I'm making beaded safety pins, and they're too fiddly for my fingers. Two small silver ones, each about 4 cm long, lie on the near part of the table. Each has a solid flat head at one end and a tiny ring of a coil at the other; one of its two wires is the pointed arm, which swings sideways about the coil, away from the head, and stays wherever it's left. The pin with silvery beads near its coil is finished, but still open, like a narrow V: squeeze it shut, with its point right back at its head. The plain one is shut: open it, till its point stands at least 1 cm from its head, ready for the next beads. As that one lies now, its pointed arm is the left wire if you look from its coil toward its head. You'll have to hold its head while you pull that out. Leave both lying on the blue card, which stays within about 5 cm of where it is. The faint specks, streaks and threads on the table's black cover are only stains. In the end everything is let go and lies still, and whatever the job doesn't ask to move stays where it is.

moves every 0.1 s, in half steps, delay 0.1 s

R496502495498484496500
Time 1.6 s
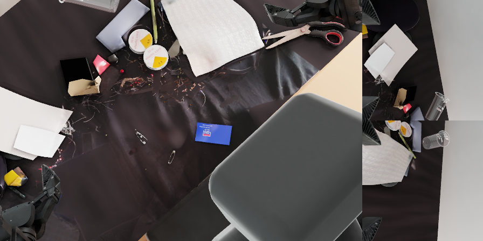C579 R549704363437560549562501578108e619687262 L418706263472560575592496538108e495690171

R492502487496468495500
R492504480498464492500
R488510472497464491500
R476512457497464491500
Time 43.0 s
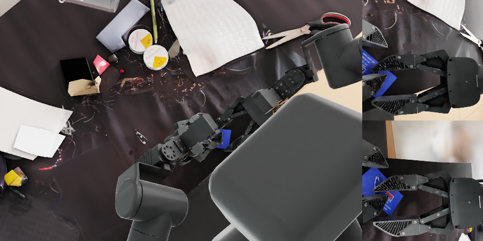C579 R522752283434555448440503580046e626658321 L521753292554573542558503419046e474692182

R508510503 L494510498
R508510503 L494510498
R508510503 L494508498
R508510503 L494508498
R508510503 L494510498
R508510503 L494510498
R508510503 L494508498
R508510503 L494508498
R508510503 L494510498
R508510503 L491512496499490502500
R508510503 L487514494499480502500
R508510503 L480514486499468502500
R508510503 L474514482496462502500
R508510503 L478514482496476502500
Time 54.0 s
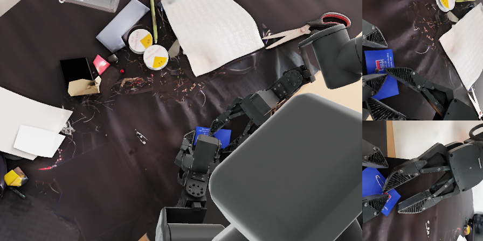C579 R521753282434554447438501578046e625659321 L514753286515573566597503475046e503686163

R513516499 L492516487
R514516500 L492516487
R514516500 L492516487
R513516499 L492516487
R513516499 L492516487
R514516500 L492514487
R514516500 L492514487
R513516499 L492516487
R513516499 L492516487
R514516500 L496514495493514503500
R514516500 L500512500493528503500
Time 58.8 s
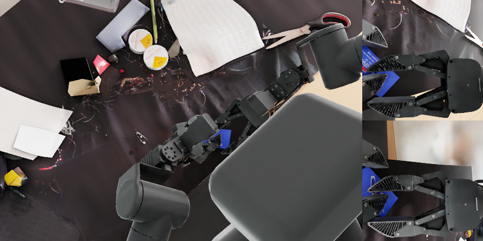C579 R520751281436556447437503578046e625658322 L520753291551575541561502421046e472691183

R501504498 L495510497
R502506501 L495510497
R502506501 L495510497
R504508501 L495510497
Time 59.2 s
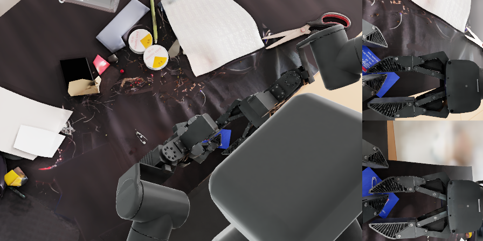C579 R521752281436556447437503578046e625658322 L520753291551575541561502421046e472691183

R506508502 L495510497
R506508502 L495510497
R504508501 L495510497
R504508501 L495510497
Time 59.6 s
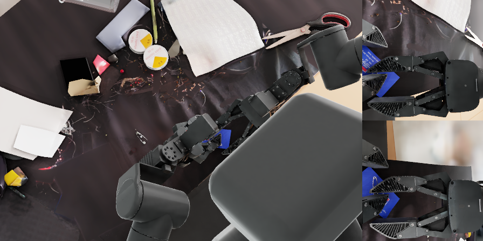C579 R521753281436555446437502578046e625659321 L520753291551575541561502421046e472691183

R504508501 L495510497
R504508501 L495510497
R504508501 L495510497
R506508502 L495510497
R506508502 L495510497
R506508502 L495510497
R504508501 L495510497
R504508501 L495510497
R506508502 L495510497
R506508502 L495510497
R502502501 L495510497
R499498502 L495510497
R499490502 L495510497
R502484501 L495510497
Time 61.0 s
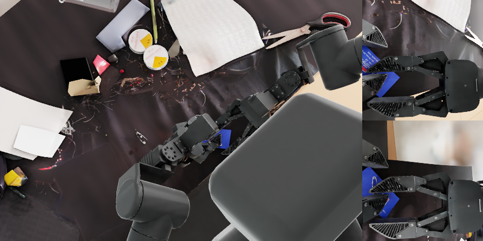C579 R521752281436556447437503578046e625659322 L520753291551575541561502421046e472691183

R500484500505500503511 L495510497
R499490497508500506511 L495510497
R502500490508500506521 L495510497
R506506485505500506516 L495510497
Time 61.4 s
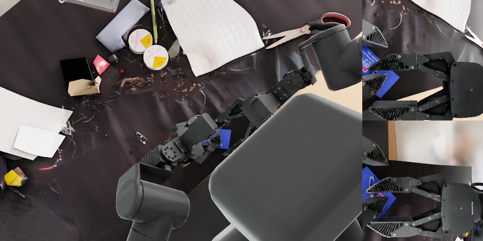C579 R521750281435556449437498578056e626657322 L520753291551575541561502421046e472691183

R506502487502500504510 L495510497
R506504492503500502509 L495510497
R505504493505500503506 L495510497
R503502492 L495510497
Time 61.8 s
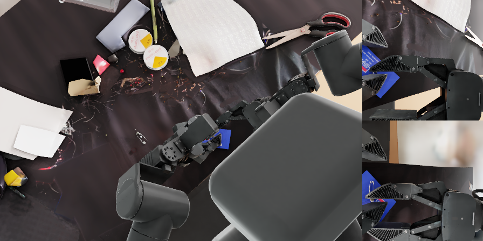C579 R521751279433556451437493578071e627657321 L520753291551575541561502421046e472691183

R502504494 L495510497
R502506497 L495510497
R501508498 L495510497
R500508500 L495510497
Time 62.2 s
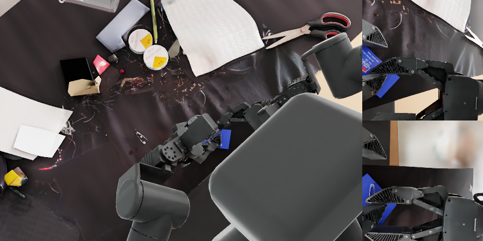C579 R522753278433556451437492577073e627658320 L520753291551575541561502421046e472691183

L495510497
L495510497
L495510497
L495510497
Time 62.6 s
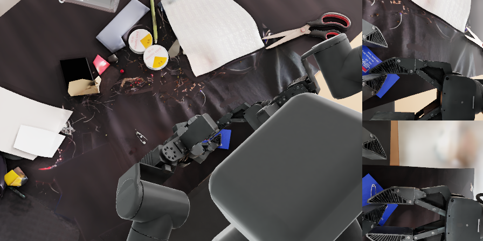C579 R522753278433556451437492577073e627659320 L520753291551575542561502421046e472691183

L495510497
L495510497
L495510497
L495510497
L495510497
L495510497
L495510497
L495510497
L495510497
R500502500 L495510497
R500504500 L495510497
R501506498 L495510497
R501506498 L495510497
R501506498 L495510497
R502506501 L495510497
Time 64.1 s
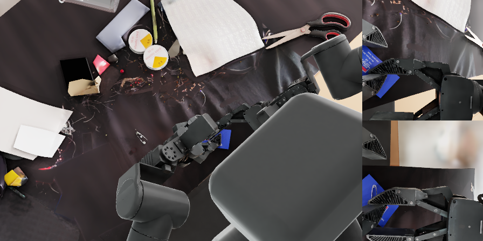C579 R522754278433556451437492577073e626659320 L520753291551575542561502421046e472691183

R504506501 L493510495
R506508502 L493510495
R504508501 L495510497
R504508501 L495510497
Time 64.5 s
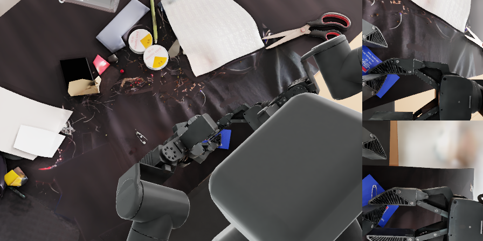C579 R522754278432555451437492577074e626660320 L520753291551575542561502421046e472691183

R506506502 L495510497
R506506502 L493510495
R504506501 L493510495
R504506501 L495510497
R504506501 L495510497
R503506502 L493510495
R503506502 L493510495
R503506502 L495510497
R503506502 L495510497
R503506502 L493510495
R503504502 L493510495
R503504502 L495510497
R505508503 L490512490499490502500
R506510502 L486514485499484502500
R508510503 L484516484497486501500
R507510505 L484516481496480502500
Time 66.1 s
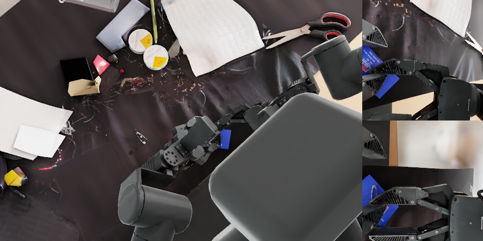C579 R522755277432555451437492577075e626660320 L520753291549574546566503425046e474691180

R505510503 L481516482496472502500
R506510502 L484516481496474502500
R507510505 L484516481494476501500
R507510505 L485516480494474501500
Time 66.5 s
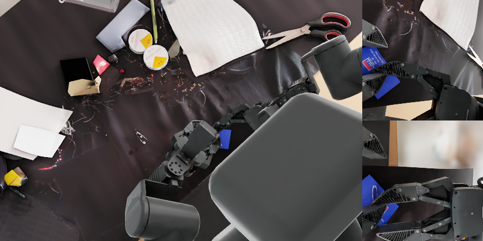C579 R522755277432554451437492577075e626660320 L518753289541574553577503437046e480690174

R505510503 L485516480494476501500
R505510503 L488516482494486501500
R507510505 L490516486496494502500
R507510505 L491516489
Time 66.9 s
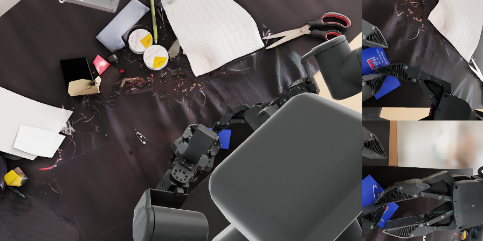C579 R522755277432554451437492577075e626660320 L517753288535574558584502447046e486690171

R507510505 L492516490
R505510503 L492516490
R505510503 L492516490
R507510505 L492516490
R507510505 L492516490
R507510505 L492516490
R505510503 L492516490
R505510503 L492516490
R507510505 L492516490
R507510505 L492516490
R503502502 L492516490
R499494502 L492516490
R499484504495496494500 L492516490
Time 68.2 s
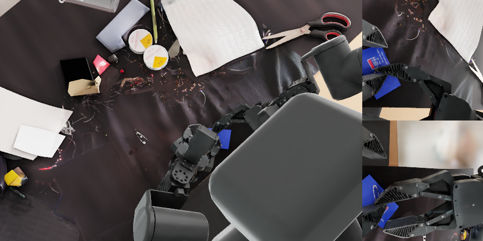C579 R522755277432555451437492577075e626660320 L517753288534574558585502447046e486690170

R500476507490492490500 L492516490
R491476513493484495495 L492516490
R483476515496476499495 L492516490
R475480519498472503488 L492516490
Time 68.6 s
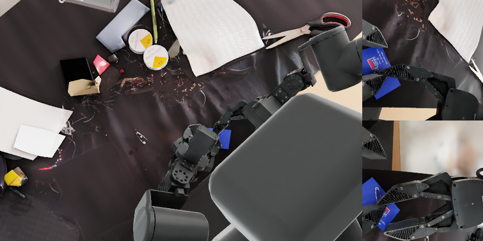C579 R524753278444557440428502569072e624659322 L517753288534574558585502447046e486690170

R472482519501476506490 L492516490
R474486516501484506494 L492516490
R480484511501486506489 L492516490
R482484509499482504490 L492516490
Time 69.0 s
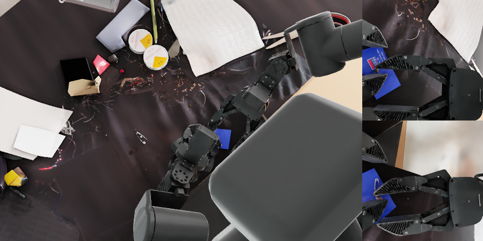C579 R522752280452557433420502559062e620661324 L517753288534574558585502447046e486690170

R482486509499486504493 L492516490
R482490509501496506491 L492516490
R488492504499500504493 L492516490
R489496502499500504495 L492516490
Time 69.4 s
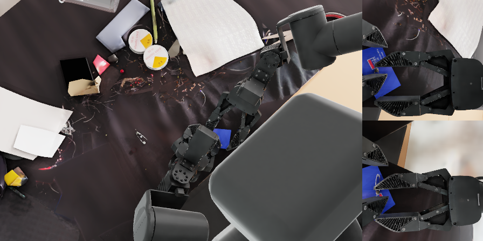C579 R521752282456557430416501554051e617662325 L517753288534574558585502447046e486690170

R490496500 L492516490
R491494499 L492516490
R491492499 L492516490
R491490499 L492516490
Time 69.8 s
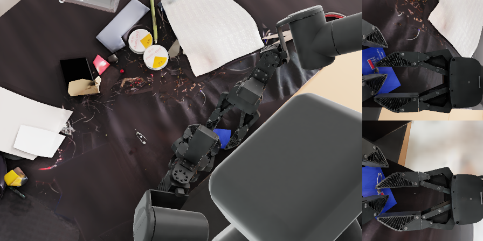C579 R521753282456556430416501554048e616663325 L517753288534574558585502447046e486690170

R492490497 L492516490
R492490497 L491516489
R491490499 L492516490
R493492500 L492516490
R496494499 L492516490
R497496498 L492516490
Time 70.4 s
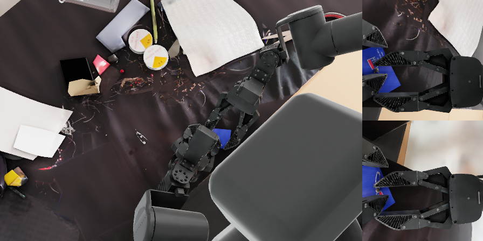C579 R520752282456556430416500554048e616663325 L517753288534574558585502447046e486690170

L492516490
L492516490
L492516490
L492516490
R497502498 L492516490
R493502495 L492516490
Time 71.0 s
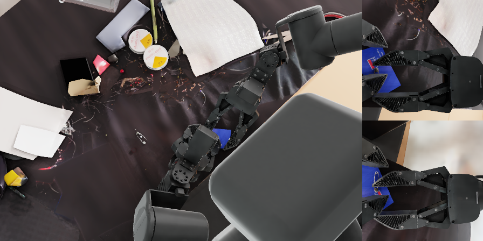C579 R519751282455555430416500554048e616663325 L517753288534574558585502447046e486690170

R495506497 L492516490
R500508500 L492516490
R502508501 L492516490
R503508499 L492516490
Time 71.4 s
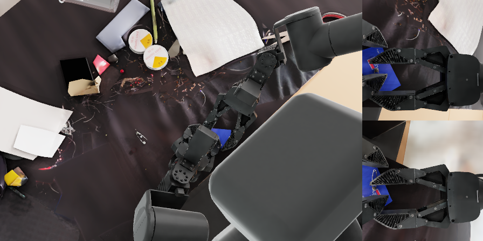C579 R518752281455555430416500554048e615664325 L517753288534574558585502447046e486690170

R506508499 L492516490
R506510499 L492516490
R506510502 L492516490
R506510502 L492516490
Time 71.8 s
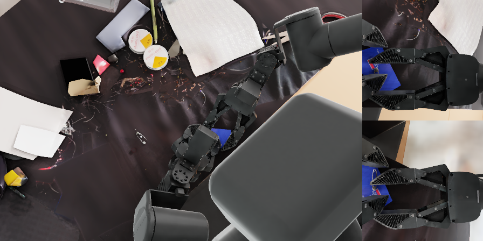C579 R518752281455555430416499554048e615664325 L517753288534574558585503447046e486690170

R506508502 L492516490
R506508502 L492516490
R506508502 L492516490
R506508502 L492516490
R504508501 L492516490
R504508501 L492516490
R504508501 L492516490
R506506502 L492516490
R506506502 L494516488
R506506502 L494516488
R506506502 L492516490
R509506501 L492516490
R510504502 L492516490
R510504502501500498493 L492516490
R510504502501500498494 L494516488
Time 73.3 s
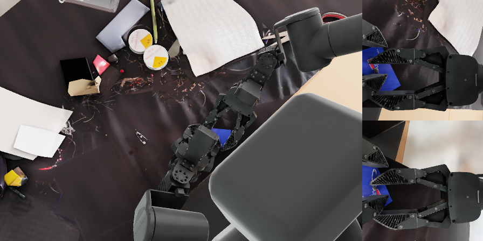C579 R518752281455555430416499554047e615664325 L517753288534574558585503447047e486690170

R509504504501500498488 L492516490
R507504505501500498490 L492516490
R505504506501500498493 L492516490
R503504507 L492516490
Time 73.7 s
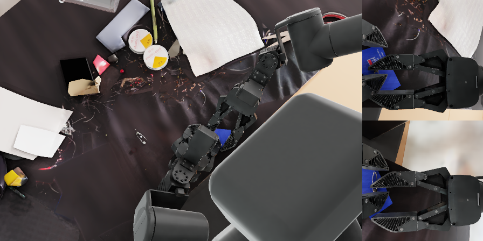C579 R519752281455555429415500553037e615664325 L517753288534574558585503447047e486690170

R503504507 L492516490
R503504507 L492516490
R503504507 L492516490
R503504507 L492516490
R503504507 L492516490
R503504507 L492516490
R503504507 L492516490
R503504507 L492516490
R503504507 L492516490
R503504507 L492516490
R503504507 L492516490
R503504507 L492516490
R503504507 L492516490
R502504508501500498509 L492516490
R503504509501500498509 L492516490
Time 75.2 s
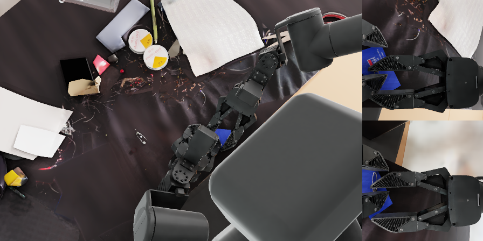C579 R519752281455555429415500553036e615664325 L517753288534574558585503447047e486690170

R502504511501500498507 L492516490
R505504511 L492516490
R503504509501500498496 L492516490
R504504508 L492516490
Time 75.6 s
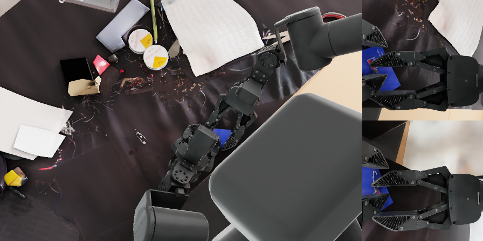C579 R519752281456555429415500553043e615664325 L517753288534574558585503447047e486690170

R503504507501502498490 L492516490
R502506508501502498491 L492516490
R500506510503502499493 L492516490
R500504510 L492516490
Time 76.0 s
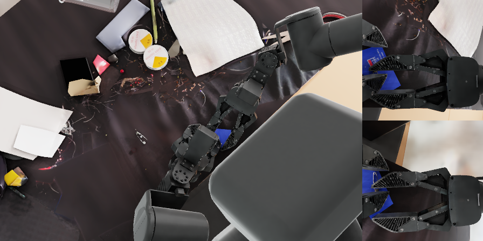C579 R520752281456555429415500553035e615664325 L517753288534574558585503447047e486690170

R500504510 L494516488
R500506510 L492516490
R500506510 L492516490
R500504510 L492516490
R500504510 L492516490
R500506510 L492516490
R500506510 L492516490
R500504510 L492516490
R500504510 L492516490
R500506510 L492516490
R500506510 L492516490
R500504510 L492516490
R499504512 L492516490
R499506512501514498500 L492516490
R498506513501526498500 L492516490
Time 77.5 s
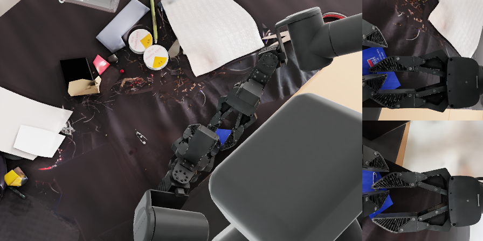C579 R520752281455555430416500554034e616663324 L517753288534574558585503447047e486690170

R500506514501532498500 L494516488
R500504514501534498500 L494516488
R500504514502534497500 L496516488
R500504514502534497500 L496516488
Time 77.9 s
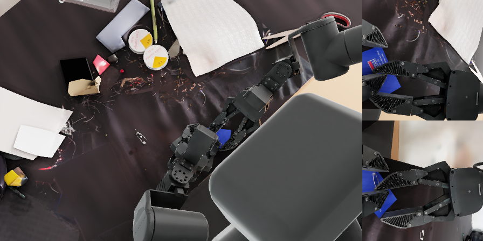C579 R520752282441555440429500570034e622661323 L516753288533574559585503447046e486690170

R500504514501532498500 L497516486494500501500
R500504514501530498500 L499516487494500501500
R501504513501520498500 L500516486493500500500
R499504512501508498500 L503516485494502498500
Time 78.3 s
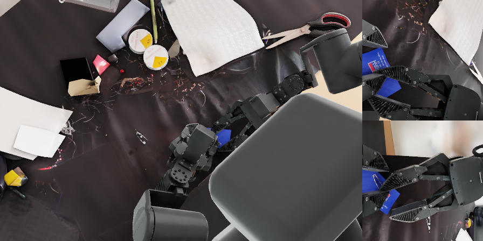C579 R520752282431555453444501583034e627658321 L515753289533574559585504448046e486690171

R499504512 L503516485
R499504512 L503516485
R499504512 L502516487
R499504512 L502516487
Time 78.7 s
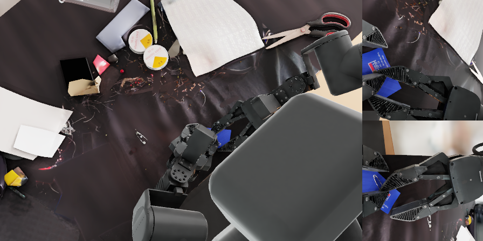C579 R520752282430555454445501584034e627658320 L515753289533574558585503447045e486690171

R499504512 L503516485
R499504512 L503516485
R499504512 L502516487
R499504512 L502516487
R499504512 L503516485
R499504512 L503516485
R499504512 L502516487
R498502506501500498512 L498514492
R499498502500500500512 L495512497
R499492502500500500509 L496512495
R500486500 L496512495
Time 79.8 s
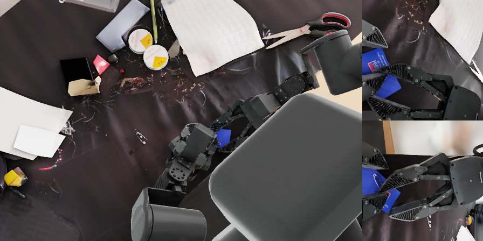C579 R520752283431555454445501584042e627658321 L515753289534574557584502447045e485690172

R502486501497490498500 L501512498496504502500
R502488501495480497500 L504512501497508501500
R494490508497488501500 L509512504497520501500
R489490505 L511512505497528501500
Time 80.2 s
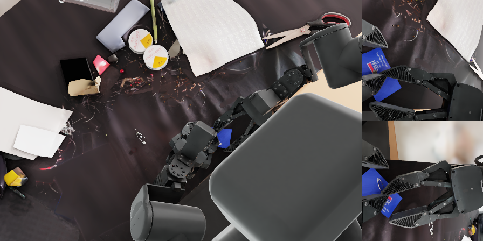C579 R522752283437557448439504579044e627657322 L516753290537575555582502442046e483691174

R491490496 L506512502497520501500
R491488496 L504512501497516501500
R491490496 L507512500499520502500
R492492497 L507512500499522502500
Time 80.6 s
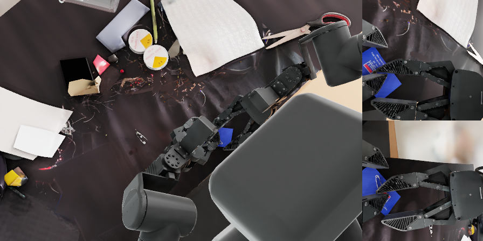C579 R521752283436556447438504578044e626657322 L519753291547574548570502429046e476691180

R497494498 L506512499497520501500
R498496499 L508512498497520501500
L507512497496518502500
L502512497496510502500
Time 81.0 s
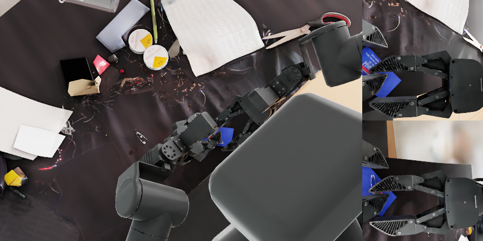C579 R521751283436556447438504578044e626657322 L520753292552574542561502421046e472691184

L501512496
L499512494
L499512494
L499512494
L500512493
L498512492
L499512494
L499512494
L498512492
L498512492
L497512493
L497512493
R504500498500498500500 L498512492
R509502497500496500500 L498512492
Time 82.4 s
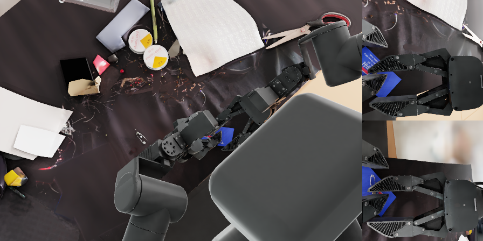C579 R521751283436556447438504578044e626657322 L521753293553575540558502419046e470692186

R509502497 L497512493
R508508498501496498500 L497512493
R509510494 L498512492
R505508496 L498512492
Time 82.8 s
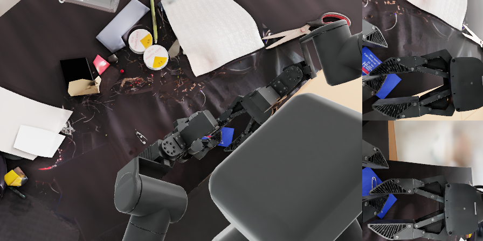C579 R522751283437556445436503577044e626657322 L521753293553575540558502419046e470692186

R502504497 L497512493
R502504497 L497512493
R502504497 L498512492
R502502497 L498512492
R502504497 L497512493
R501502498 L497512493
L498512492
L498512492
L497512493
L497512493
L498512492
L498512492
R501504498 L497512493
R501506498 L497512493
R503508499 L498512492
R506510502 L498512492
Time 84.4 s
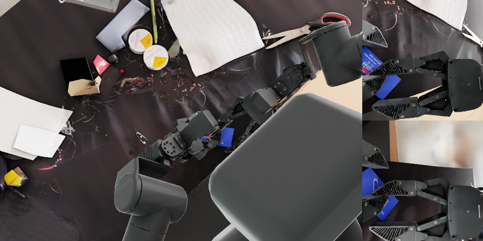C579 R523752282438556445436503576044e626657322 L521753293553575540558502419046e470692186

R508512503 L497512493
R508512503 L497512493
R508512503 L498512492
R506512502 L498512492
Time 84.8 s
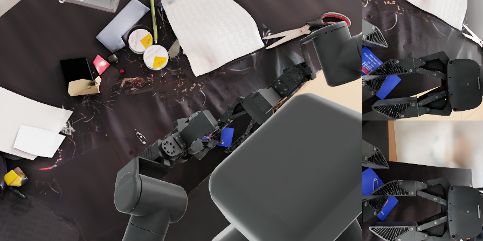C579 R523752282437555445436503576044e626658322 L521753293553575540558502419046e471692185

R506512502 L497512493
R508512503 L497512493
R508512503 L498512492
R508512503 L498512492
R508512503 L497512493
R508512503 L497512493
R508512503 L498512492
R508512503 L498512492
R508512503 L497512493
R508512503 L497512493
R509512501 L494514488497488501500
R510514502 L489518485497476501500
R510514502 L485516480497466501500
R510514502 L483516476496462502500
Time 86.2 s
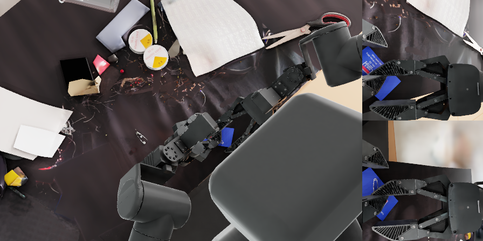C579 R522752282437555445436503576045e626658322 L520753292549574546567503425047e474691182

R510514502 L482516473494460501500
R510514502 L483518471494460501500
R510514502 L483518471494464501500
R511514505 L486518471493470500500
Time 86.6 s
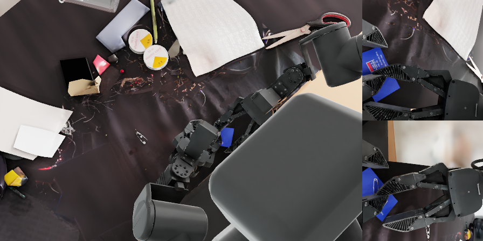C579 R522752282437554445435503576045e626658322 L518753290535573558584503446046e485691173

R511514505 L486518471492474502500
R511514505 L488518472493476503500
R509514504 L489518473494478501500
R509514504 L489518473494478501500
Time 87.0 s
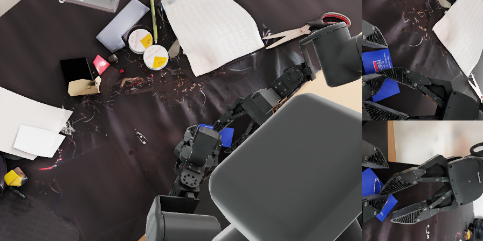C579 R522752282437554445435503576045e626658322 L516753288523574563593503462046e495689168

R511514505 L490518476494484501500
R511514505 L495518479494492501500
R511514505 L495518482494498501500
R511514505 L494518484494500501500
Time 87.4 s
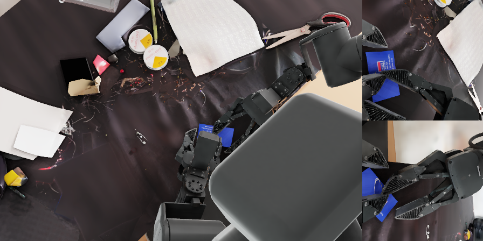C579 R522752282437554445435503576045e626658322 L515753287518574565596503471046e500687165

R511514505 L496518485494500501500
R511514505 L496518485494500501500
R511514505 L496518485494500501500
R510514507 L496518485494500501500
R511514505 L496518485494500501500
R511514505 L496518485494500501500
R510514507 L496518485494500501500
R511514505 L496518485494500501500
R511514505 L496518485494500501500
R511514505 L496518485494500501500
R511514505 L499510494494502501500
R511514505 L503502502494506501500
R505506503501500498500 L505496503494516501500
R501498503 L505488503497526501500
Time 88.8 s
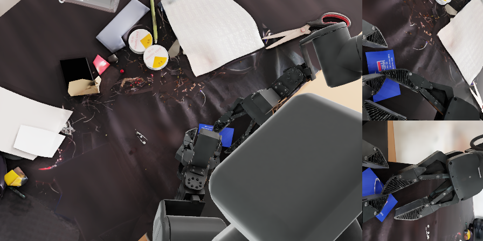C579 R522752282437554445435503576045e626658322 L516753287520575563594502467046e498688167

R501492503 L492484504499526502500
R502484501 L483482503497524501500
R510478510 L477482498497522501500
R515472517 L471482497496522502500
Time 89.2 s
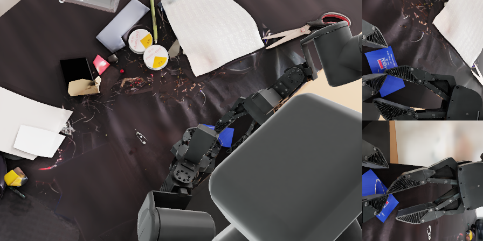C579 R524751282438556445435504576045e627656322 L515750286533577555586500449046e485690171

R518478523 L470488494496522502500
R515482520 L472490498499518502500
R513486516 L477492498499514502500
R508490510 L484496501499508502500
